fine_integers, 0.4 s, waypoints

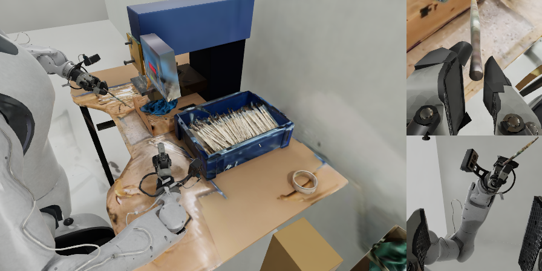R 373 -93 146, 25 94 24, -2 25 -97, 63. L 278 335 175, 64 -62 -45, -64 -76 13, 7. Camera 212 -709 751, 35 67 -66, 88 -47 0
37289,-9335,14573,-13079,2281,-1504,6318,27844,33454,17473,22338,-7184,12953,710

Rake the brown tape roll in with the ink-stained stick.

37292,-9353,14557,-13087,2284,-1492,6410,28679,17383,18206,19097,-8416,12261,0
